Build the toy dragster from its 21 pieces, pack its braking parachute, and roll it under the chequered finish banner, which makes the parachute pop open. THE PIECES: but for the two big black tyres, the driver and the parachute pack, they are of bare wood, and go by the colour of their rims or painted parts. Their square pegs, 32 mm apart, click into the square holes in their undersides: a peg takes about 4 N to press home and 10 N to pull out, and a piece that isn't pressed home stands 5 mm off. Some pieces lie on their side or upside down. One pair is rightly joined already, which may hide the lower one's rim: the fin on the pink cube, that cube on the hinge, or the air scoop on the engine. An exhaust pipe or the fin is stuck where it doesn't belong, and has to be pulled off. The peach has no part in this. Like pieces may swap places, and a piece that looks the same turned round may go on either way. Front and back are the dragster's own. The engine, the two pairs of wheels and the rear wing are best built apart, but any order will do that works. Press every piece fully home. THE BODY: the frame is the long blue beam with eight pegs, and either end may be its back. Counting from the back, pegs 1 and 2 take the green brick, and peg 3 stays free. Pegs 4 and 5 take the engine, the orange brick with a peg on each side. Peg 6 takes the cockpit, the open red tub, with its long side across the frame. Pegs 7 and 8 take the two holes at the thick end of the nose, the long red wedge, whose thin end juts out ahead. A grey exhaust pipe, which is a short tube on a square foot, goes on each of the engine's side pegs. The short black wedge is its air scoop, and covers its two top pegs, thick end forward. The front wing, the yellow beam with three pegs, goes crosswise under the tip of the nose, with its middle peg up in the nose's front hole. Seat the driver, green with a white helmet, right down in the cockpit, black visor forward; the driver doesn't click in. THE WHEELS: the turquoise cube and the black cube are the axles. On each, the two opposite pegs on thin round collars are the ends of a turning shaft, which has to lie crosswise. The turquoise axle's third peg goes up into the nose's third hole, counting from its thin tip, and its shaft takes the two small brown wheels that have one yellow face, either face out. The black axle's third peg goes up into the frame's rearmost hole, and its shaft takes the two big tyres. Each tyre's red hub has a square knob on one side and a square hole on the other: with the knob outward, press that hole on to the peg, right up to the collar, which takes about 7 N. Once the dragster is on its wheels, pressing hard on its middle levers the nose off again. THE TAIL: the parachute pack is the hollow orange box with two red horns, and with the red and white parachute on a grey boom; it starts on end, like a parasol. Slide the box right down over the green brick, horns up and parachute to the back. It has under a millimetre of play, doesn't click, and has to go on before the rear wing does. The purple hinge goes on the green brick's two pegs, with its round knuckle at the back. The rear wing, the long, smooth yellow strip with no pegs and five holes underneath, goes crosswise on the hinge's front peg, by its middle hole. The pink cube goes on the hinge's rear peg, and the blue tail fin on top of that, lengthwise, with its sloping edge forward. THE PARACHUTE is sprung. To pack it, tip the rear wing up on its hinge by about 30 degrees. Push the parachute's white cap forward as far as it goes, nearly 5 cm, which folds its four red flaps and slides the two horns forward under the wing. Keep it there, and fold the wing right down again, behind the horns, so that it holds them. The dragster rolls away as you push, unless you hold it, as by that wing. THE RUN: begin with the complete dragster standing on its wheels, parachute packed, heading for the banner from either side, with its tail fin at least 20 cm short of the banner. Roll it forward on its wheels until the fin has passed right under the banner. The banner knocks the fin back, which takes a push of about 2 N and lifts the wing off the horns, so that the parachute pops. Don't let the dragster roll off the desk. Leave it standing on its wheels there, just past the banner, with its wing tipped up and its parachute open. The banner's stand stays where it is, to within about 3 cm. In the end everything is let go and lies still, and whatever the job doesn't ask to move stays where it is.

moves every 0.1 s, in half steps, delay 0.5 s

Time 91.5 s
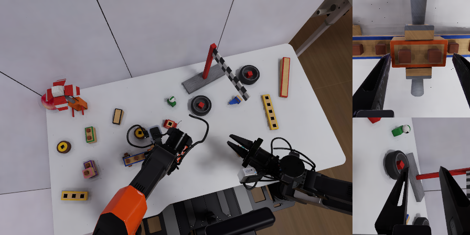C574 R541660274422525558507412547032 L478689267476594523592515535066

L548486501508494483490
L544506500506494486490
L537516500505496488490
L529516498502498491490
L522512498502498493490
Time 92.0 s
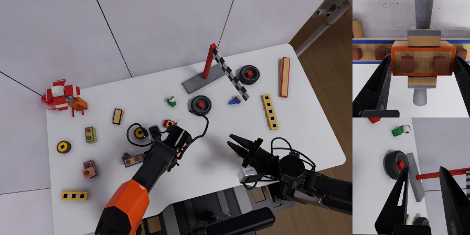C574 R541660274422525558507412547032 L479688266476595519591515537063

L515508500
L510508499501498496490
L510510499
L510512499501498496490
L510512499
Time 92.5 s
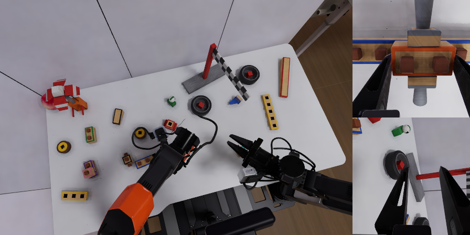C574 R541660274422525558507412547032 L488689266485596523591504542063

L510512499501500496490
L508508500
L504504501
hold
hold
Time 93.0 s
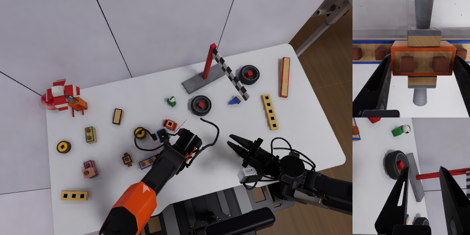C574 R541660274422525558507412547032 L491692266487596523590501544063

hold
L502500499504498499490
L499502498506496500490
L499504496506496500490
L499506498
L498508501
L495510504
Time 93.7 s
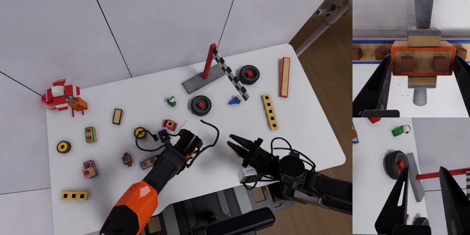C574 R541660274422525558507412547032 L492693266489597524590500544063

L494510502501500502514
L496510499499498502509
L496506501499498502506
L496504501
L496502501
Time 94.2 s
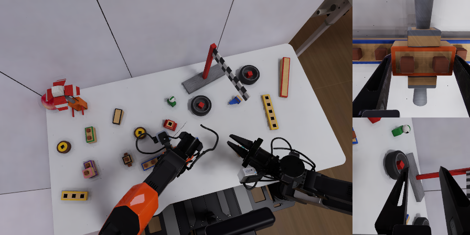C574 R541660274422525558507412547032 L492695265489596526589498546063

hold
hold
hold
hold
L499482498
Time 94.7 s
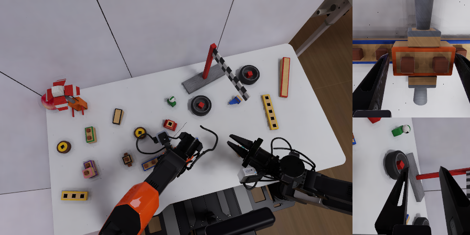C574 R541660274422525558507412547032 L492696265488596526589499546072

L503460497501500498500
L485442500503502495500
L466434497500504494500
L442450500502502493500
L430468503504502493500
L423480499502502493500
L421486501503502495490
L421490506505502496490
L421492506507502496494
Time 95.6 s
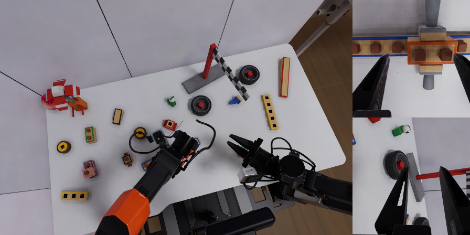C574 R541660274422525558507412547032 L487687264489596525590499544072

L449494502
L450496506506498498495
L441498510506504498495
L422500511506502498500
L448498506
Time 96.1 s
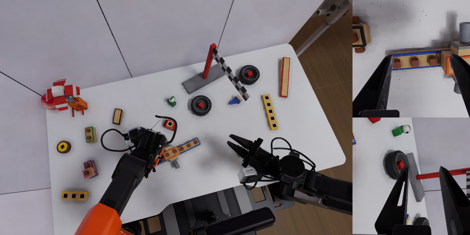C574 R541660274422525558507412547032 L469683265494596527592494539063

L449500510506498500495
L442502514509504502495
L423504515509502502500
L450502508506500500500
L449506510507498502500
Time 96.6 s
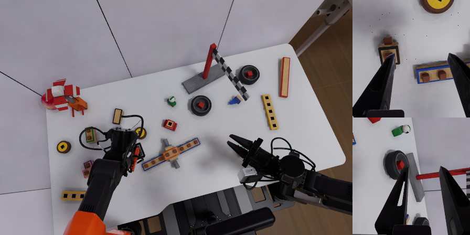C574 R541660274422525558507412547032 L455682267496595531593492536059

L442512516507504502500
L424514519507502504500
L449512512
L452512513505498503500
L443510520508504506500
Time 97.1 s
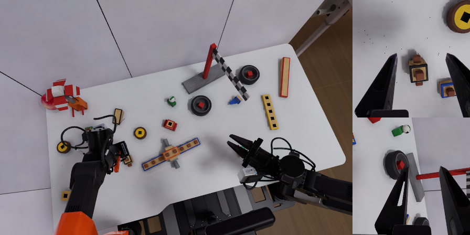C574 R541660274422525558507412547032 L442683270496593537594491533054

L425512523508502508500
L452510513
L458510514505500503500
L457508518507504504500
L453508517506500507500
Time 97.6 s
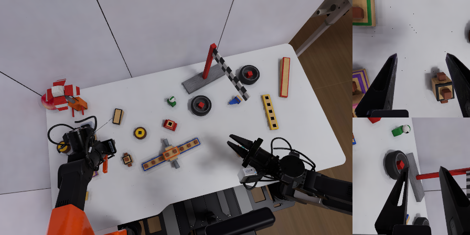C574 R541660274422525558507412547032 L429685274494591542596493528054

L463508515503500503500
L471504514505502503500
L480500510
L484502509
L486502508503500503500
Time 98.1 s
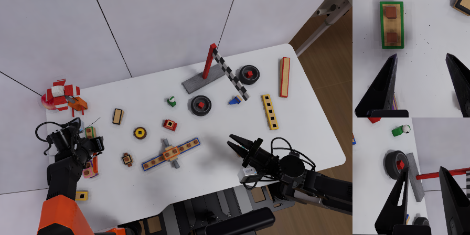C574 R541660274422525558507412547032 L417688278491588546596496526054

L484502509
L486502508
L486504508502502501500
L484502509
L490498507
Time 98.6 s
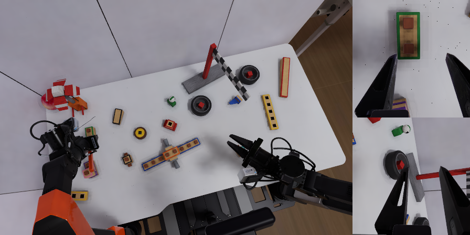C574 R541660274422525558507412547032 L411689280490587548597497526054

L495498505
L499498504
L499498502
L499498502
hold
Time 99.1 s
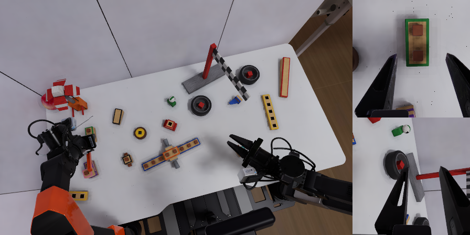C574 R541660274422525558507412547032 L408690281489587549597499525054

R485500490496494501500 L498516509
R471502479492490502500 L498532515501498502500
R448508469488484503519 L502548514
R433516467487482504519 L505552509
R433518469486482502510 L504546507
R432528473487484499521 L504534505
R429530476488486501520 L504526505
R425538475485484500511 L504520505
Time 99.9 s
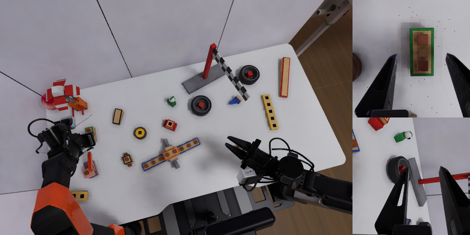C574 R538660271420525554507413550036 L407693284487585550597500526054

R450532483491490496500 L504514501
R453534486493492496520 L504506501498500501460
R443534481490488501520 L504500501500500500460
R429540476488486501511 L504498501500502500460
R453538486493492496500 L502498501500502500469
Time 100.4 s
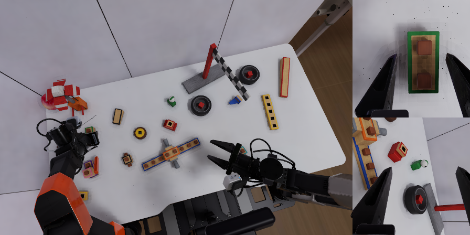C574 R523663265412526540503419559069 L406701286487586550597500525054

R454540484493492496500 L502498501500500500469
R446540478489488499500 L502498501502500499469
R434548473487486499500
R458542483493492496500
R461544478493492496500
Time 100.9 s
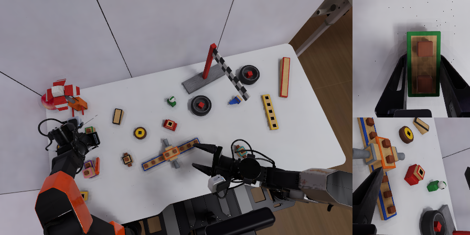C574 R510669260409528531498424565089 L406702286487586549597500526031

R452544470489490499500
R447546467489488499500
R458550470491488496500 L499480498
R465544472491490496500 L499460496
R479528483495496497500 L515442494500512500490
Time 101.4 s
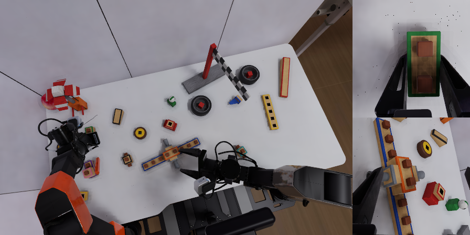C574 R499676256407530522493429570089 L406702286487586550597500526031

R492516492 L529434492502522501490
R497504497 L545444481502530501490
L556454476502534501490
L562466470502536501490
L564472468500536500490
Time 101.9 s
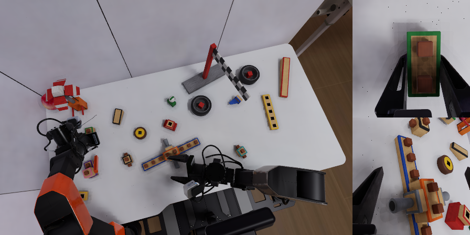C574 R490684250406531512487434574089 L408699285489587549597499524031

L565478465498536501490
L566480467500536500490
L569484466500536500490
L569488464500536500490
L569490464500536500490
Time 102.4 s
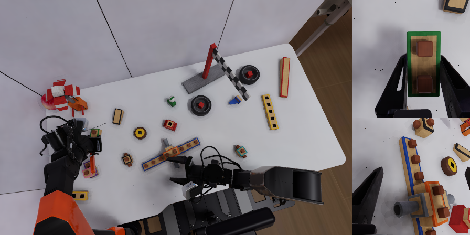C574 R489685249406532511487434574089 L420688280502586552600500496031

L567492465500536500490
L569494466500536500490
L569496466498536501490
L569500464498538501490
L567502465500538500490
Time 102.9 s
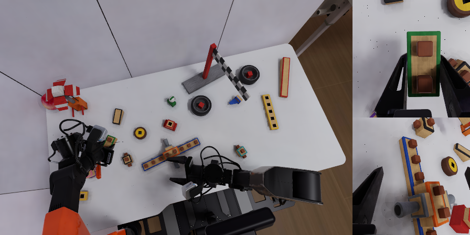C574 R489685249406532511487434574089 L436684273518586548593501464031

L567506465500538500490
L567510465498538501490
L562516468498536501490
L553518473500530500490
L540514480500522500490
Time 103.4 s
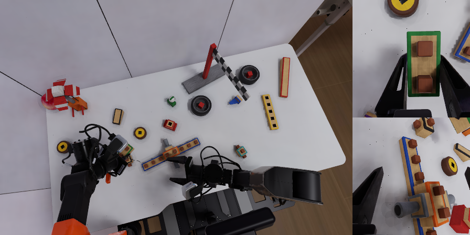C574 R489685249406532511487434574089 L452683265532586541577502436031

L531514485500520500490
L524514489500516500490
L520516490498512501490
L516516491500512500490
L509510495500506500490
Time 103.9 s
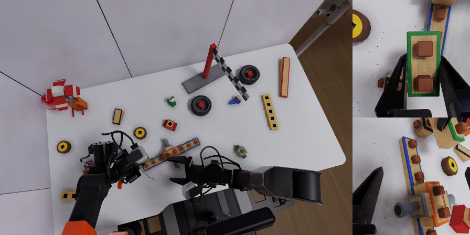C574 R489685249406532511487434574089 L466686258541586530556502417031

L503510497
L500512500
L500516500
L499518498498502501490
L499514498
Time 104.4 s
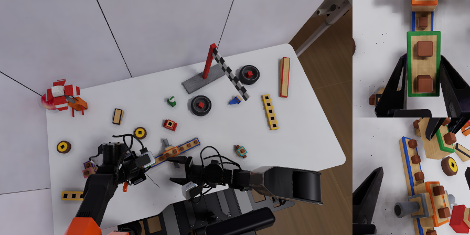C574 R489685249406532511487434574089 L471689256544586525545503411031

L502508499
hold
hold
hold
hold
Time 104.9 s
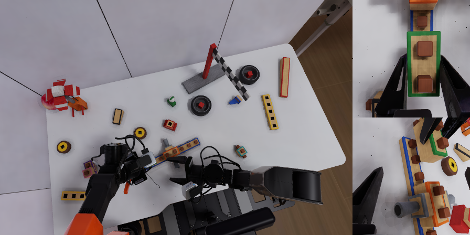C574 R489685249406532511487434574089 L471692255545586525545502411031

L498506499497498497490
L498512499495498495490
L496514499
L496512499
L498508499
L498508501
L498508501
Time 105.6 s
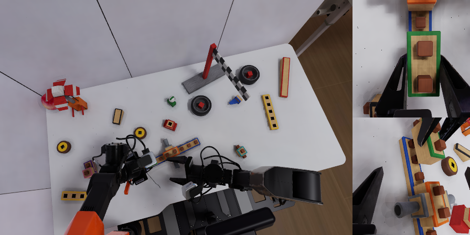C574 R489685249406532511487434574089 L472693255546586523544501410031

L498508501
L498508499
L498508499
L498506499
hold
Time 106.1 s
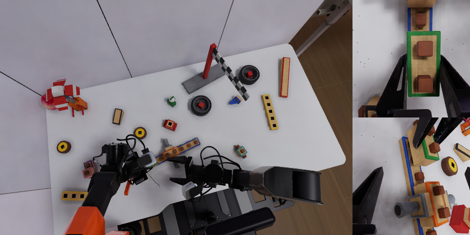C574 R489685249406532511487434574089 L472696255546586522545499411031

hold
hold
L497506497
L495512495497498503490
L496514495495498504490
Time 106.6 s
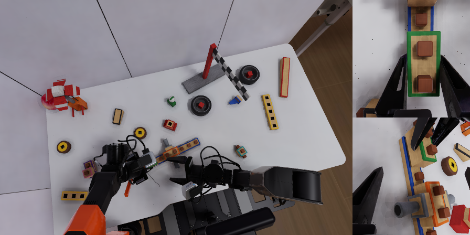C574 R489685249406532511487434574089 L472697255547586523545499411031

L496518493493500504490
L493522491493500504490
L493524490491498505490
L495522489493498504490
L495516491495500504490
L495516489493500504490
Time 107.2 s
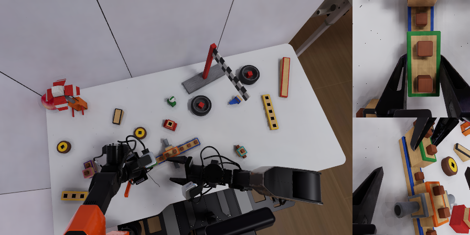C574 R489685249406532511487434574089 L472697255547585523545500411031

L495516491493498504490
L495516491493498504490
L493516491493500504490
L493516491493500504490
L493516491493498504490
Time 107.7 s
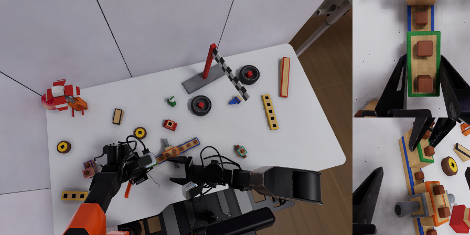C574 R489685249406532511487434574089 L472698255547585523545499411031

L495516491493498504490
L495516491493498504490
L493516491493500504490
L493516491493500504490
L495516491493498504490
L499504498498500501490
L501494504504500499490
L499494504504500499523
L501496502502500499523
L501498502502500499519
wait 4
L495484497
L490468494498500499500
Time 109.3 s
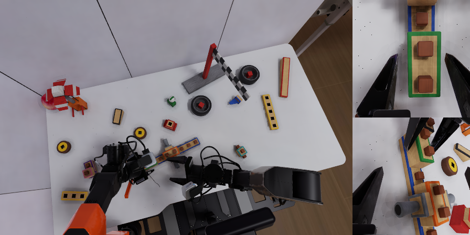C574 R489685249406532511487434574089 L472698255547585523545500410052

L484440494
L478420496
L464430520499486504500
L452450544496472507500
L461474540495476505500
L462488542493478506500
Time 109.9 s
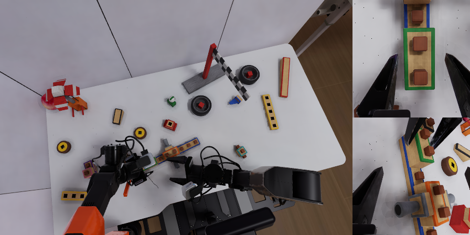C574 R489685249406532511487434574089 L471695254547585521544498410052

L456492552491472507500
L463494548495478505500
L463498548495478505500
L459502553491474505500
L465502547495478504500
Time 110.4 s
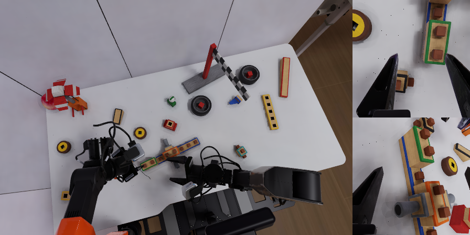C574 R489685249406532511487434574089 L463683259542587525556497417052

L464510550493478506500
L459512555493474506500
L466508551495478505500
L466514549493478506500
L464518556493476506500
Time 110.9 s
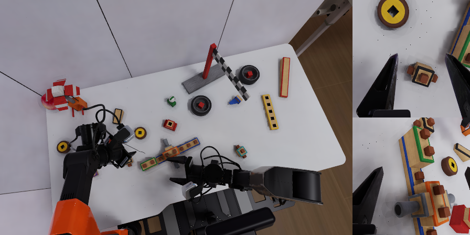C574 R489685249406532511487434574089 L454682271532590528572495431052

L466514551495480504500
L466522549493478504500
L461526554491474507500
L468522548495478505500
L474528540495482504500
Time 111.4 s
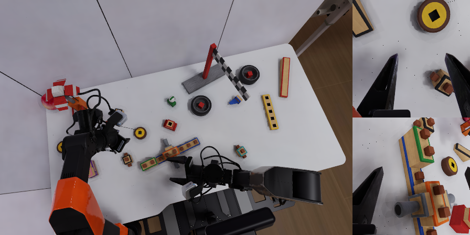C574 R489685249406532511487434574089 L446684282522593528585496448052

L476526534495484504500
L478522533497486503500
L482520526495488504500
L485518521497490503500
L492514517499492502500
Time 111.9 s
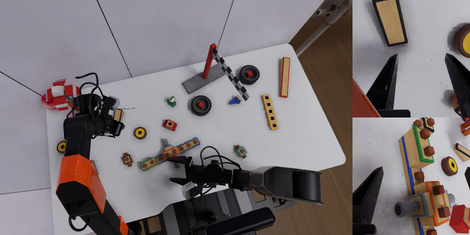C574 R489685249406532511487434574089 L438690294514595527594496465052

L495512512499494502500
L497512511
L497512511498496501500
L497512511
L498512509499496502500
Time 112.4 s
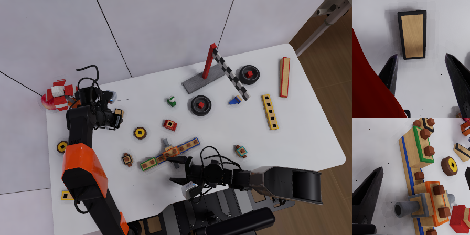C574 R489685249406532511487434574089 L434694300509596525597497476052

L499506504
hold
hold
hold
hold
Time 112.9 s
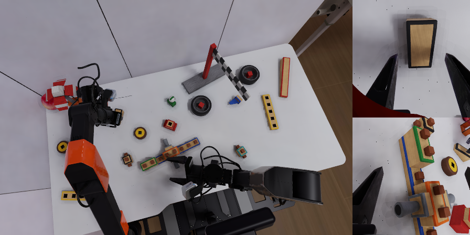C574 R489685249406532511487434574089 L433697303507597524598498479052

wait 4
R516494506 L504512507504500501500
R534486509 L506522515507500504500
R558476513 L506530507
R570464514 L506532500
R561464512 L501526498
R561462512503502503494 L499512498498500499460
R570466512503502503494 L500502500498500499460
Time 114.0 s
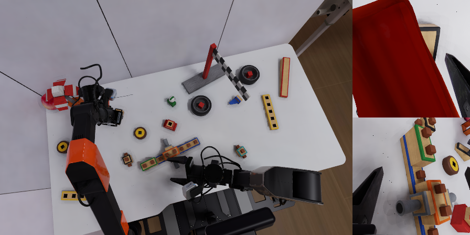C574 R491686249406533511486435575089 L433699305505596527598500481052

R572466511 L500498500500500500460
R574464511 L500498500500500500469
R576462512 L499498498500500500469
R574462513 L499500498500500500469
R574460513
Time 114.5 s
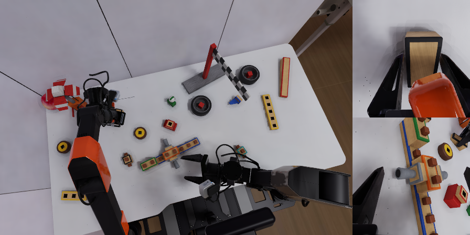C574 R505681250406533511486435575086 L434704306504596527598501480036

R576460512
R563464511
R551466511504502505500 L499482498
R544472509 L499464498
R529480508 L514444492502508499490
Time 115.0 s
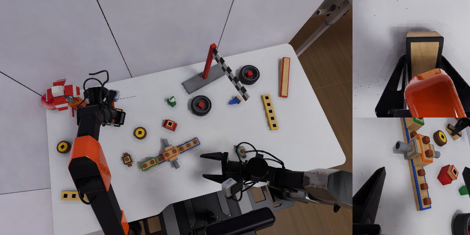C574 R521676252406534510485435575084 L434704306504596527598501480031

R514486506 L529434486504516499490
R505494503 L531444485504516499490
R502496501 L540454479504518499490
L549462468502522499490
L558464461498524501490
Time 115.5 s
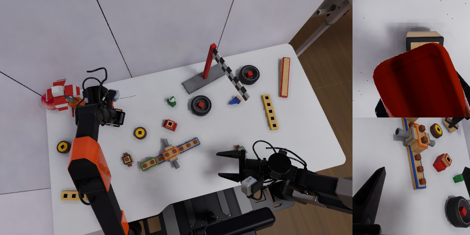C574 R533671253406533510485435575084 L434700304505597525598500480031

L560464461500526500490
L562468462502526499490
L560474461502524499490
L562476460502524499490
L563478459502526499490
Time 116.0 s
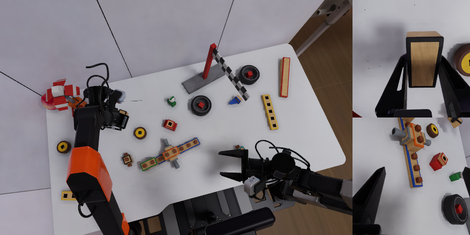C574 R534670253406532511486434574084 L443689299509596526594501465031

L562480460500526500490
L562484460500526500490
L563486458500526500490
L561488458500524500490
L561490458502526501490
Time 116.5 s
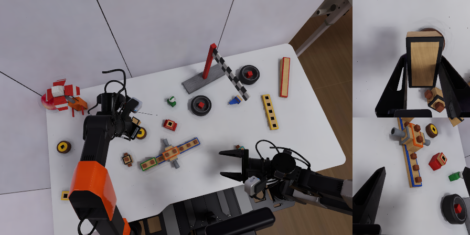C574 R534670253406532511486434574084 L457683289514596523584501446031

L563494458502528501490
L558496461501524502490
L556500462501524502490
L556504462500526500490
L552506465500524500490
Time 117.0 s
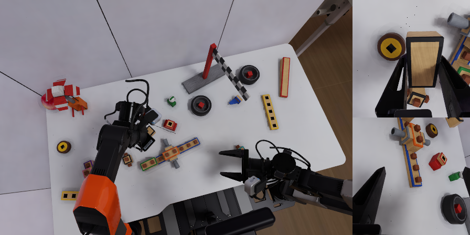C574 R534670253406532511486434574084 L472680280518596520571501430031

L532504481502514499490
L525508485502512499490
L523512485502512499490
L525514485500512500490
L521510486500510500490
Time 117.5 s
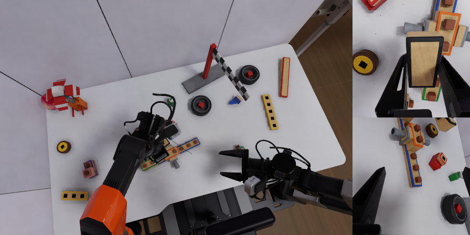C574 R534670253406532511486434574084 L485680270521597516555501417031

L516508491499508498490
L511510495
L504514499
L502516499
L502516499
